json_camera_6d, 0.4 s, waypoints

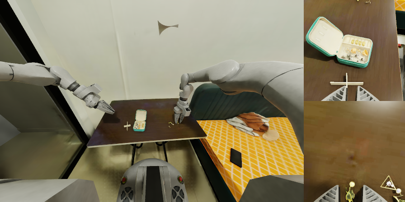R 236 191 775, -2 85 52, -98 9 -18, 26. L -284 77 608, 59 62 52, 19 52 -83, 10. Base. Camera 580, 1 -85 -52
{"right": {"position": [0.236, 0.191, 0.775], "rotation": [0.202, 0.514, -0.834, -0.979, 0.088, -0.183], "gripper": 0.026}, "left": {"position": [-0.284, 0.077, 0.608], "rotation": [0.783, -0.592, -0.190, 0.190, 0.519, -0.833], "gripper": 0.010}, "base": [0.000, 0.000, 0.000]}

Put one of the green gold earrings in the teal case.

{"right": {"position": [0.236, 0.191, 0.775], "rotation": [0.196, 0.516, -0.834, -0.980, 0.079, -0.181], "gripper": 0.023}, "left": {"position": [-0.284, 0.077, 0.608], "rotation": [0.784, -0.591, -0.190, 0.192, 0.522, -0.831], "gripper": 0.011}, "base": [0.000, 0.000, 0.000]}
